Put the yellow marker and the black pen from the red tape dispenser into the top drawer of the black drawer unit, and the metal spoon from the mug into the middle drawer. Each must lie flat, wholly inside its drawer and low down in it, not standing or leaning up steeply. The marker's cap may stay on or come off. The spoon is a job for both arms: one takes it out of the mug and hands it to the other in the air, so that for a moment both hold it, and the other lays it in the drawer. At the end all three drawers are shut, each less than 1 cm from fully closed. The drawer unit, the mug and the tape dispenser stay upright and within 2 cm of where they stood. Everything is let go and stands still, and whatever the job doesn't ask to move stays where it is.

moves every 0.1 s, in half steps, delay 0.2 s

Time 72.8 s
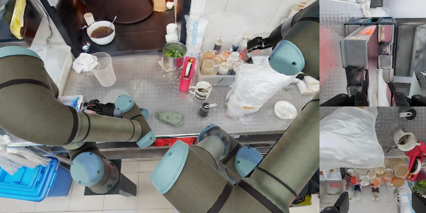C561 R591628380499587549400500498088 L400698363405515528485401502029

L608532479546440432500
L644526488551428421500
L682510502551418413500
L715482519546412406500
L737444538540412403500
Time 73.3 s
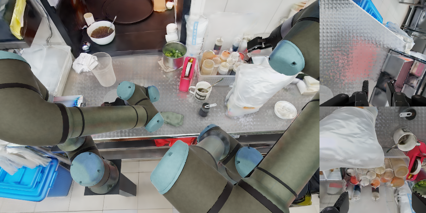C561 R591628380499587549400500498088 L419704360413549503453419465029

L743398555533416402500
L735356565526424405500
L710326565518436410500
L675312558513448417500
L635318548507460430500
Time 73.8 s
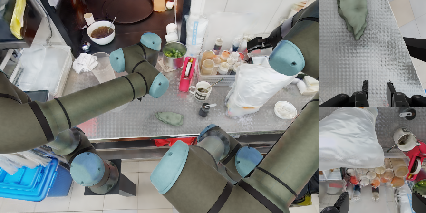C561 R591628380499587549400500498088 L471689368478597485457477413029

L592348534504472447500
L554400520501484467500
L521454507502492486500
L504486501
hold
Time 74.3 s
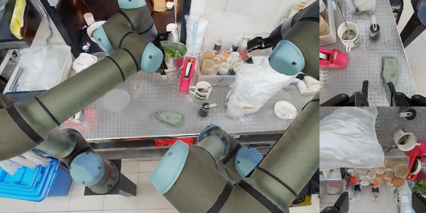C561 R591628380499587549400500498088 L501652378533594493480499402029

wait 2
R500502502500498498500
R499510506497490496500
R496524513493476491500
R493538517488464486500
R490550524485452482500
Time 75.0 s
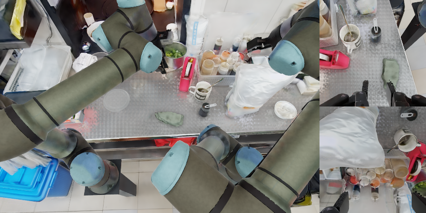C561 R591628380499587549400502494088 L501651378534594493481500402029

R486560528482444478500
R481570531480434477500
R473576535478428475500
R469582535478422475500
R463586534478420475500
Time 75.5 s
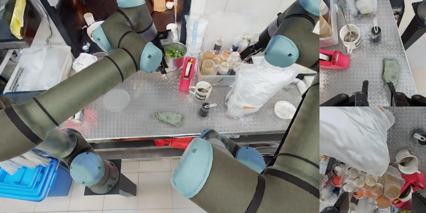C561 R589639386496593537410512459088 L501651378534594493481500402029

R458588531480416477500
R454590527479418479500
R453588525479418481500
R453584521481424481500
R456576517483428482500
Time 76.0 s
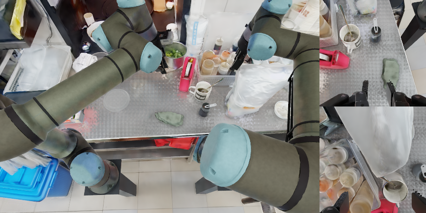C561 R579661393497599516462513408088 L501651378534594493481500402029

R459566512484438486500
R465556507486448490500
R473542506489462494500
R484526502495478495500
R494510501498490498500
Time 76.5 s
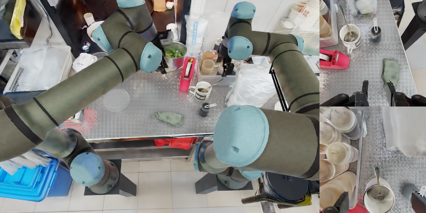C561 R570675397503600503510503401088 L501651378534594493481500402029

R498502500
hold
hold
hold
R506510501499500496460
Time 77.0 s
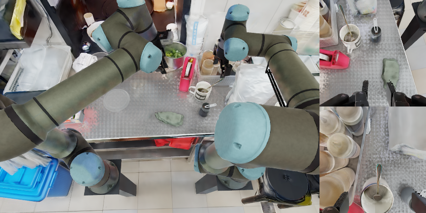C561 R568679397505600501520500402088 L501651378534594493481500402029

R512520502501500492460
R516530502502498490460
R512524500503498491460
R512524500501498492473
R514526502500498490484
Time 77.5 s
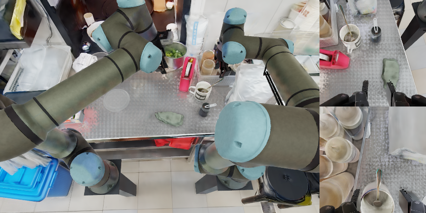C561 R570681397509600502520500402057 L501651378534594493481500402029

R516530502500498490500
R516530502502498490500
R510520500501498494500
R510522500501498494500
R510522500501500494500
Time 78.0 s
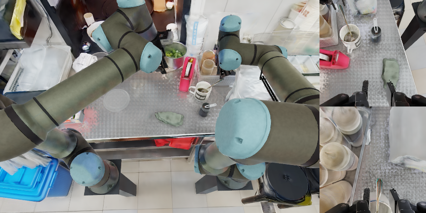C561 R574688397517599504522500402030 L501651378534594493481500402029

R510526500
R506520501
R504518501
R504520501
R504520501
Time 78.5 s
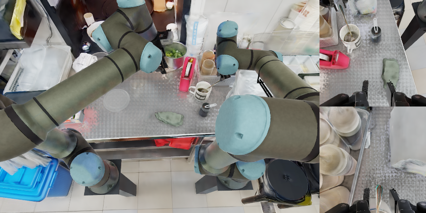C561 R575692398520598505522500402030 L501651378534594493481500402029

R504520501
R504520501
R504520501
R504514501
R502506500
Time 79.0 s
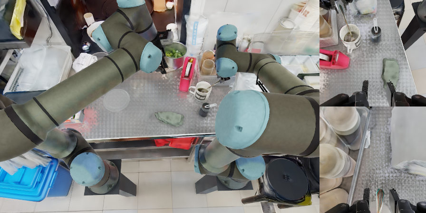C561 R576696398520598505522500402030 L501651378534594493481500402029

R500502500500498500470
R500502500500498500470
R500500500500500500470
R500500500500500500485
R500500500500500500488
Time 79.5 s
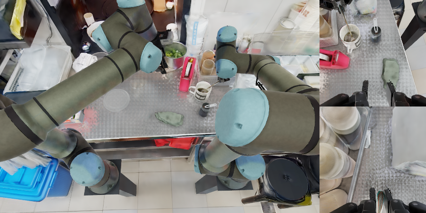C561 R577698398520598505523500403013 L501651378534594493481500402029

R500500500500500500488
R500500500500500500488
hold
hold
hold
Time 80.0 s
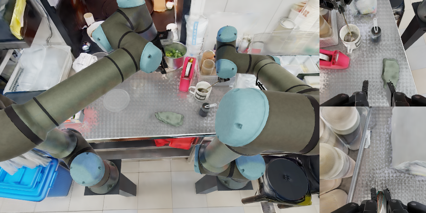C561 R577698398520598505522500403012 L501651378534594493481500402029

hold
R504488501
R506478501
R510468502
R506476501
R507474503
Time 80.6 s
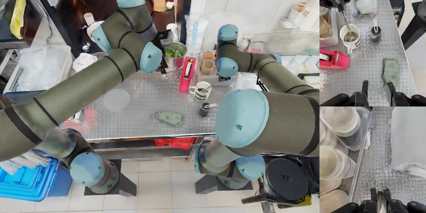C561 R577695398520598504523500403012 L501651378534594493481500402029

R504472501
R507466503
R504478501
R502476502
R500472500
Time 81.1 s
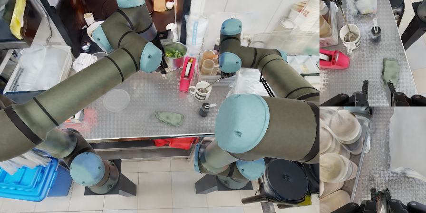C561 R579689398520598504523500403012 L501651378534594493481500402029

R500464500
R498470500
R498470500
R498468500
R500464500
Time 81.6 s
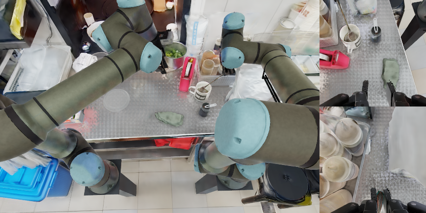C561 R579684398520598504523500403012 L501651378534594493481500402029

R498464500
R498464500
R498466500
R500476502
R498476500
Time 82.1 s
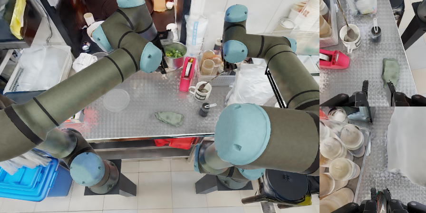C561 R578676398520598504523500403012 L501651378534594493481500402029

R498472500
R498464500
R500474500
R500486500
R500496500
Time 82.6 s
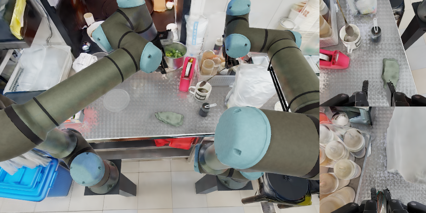C561 R578670398520598504523500403012 L501651378534594493481500402029

hold
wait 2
R484498498503502504490
R444498492506510513490
R389494479508520527490
R340490462510528539490
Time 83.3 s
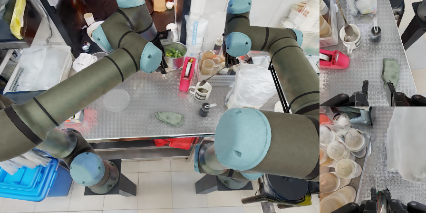C561 R576669398518598505522501402012 L501651378534594493481500402029

R310482447507534547490
R299474432502536552490
R308468421494534554490
R329466417489530548490
R365468428488524538490
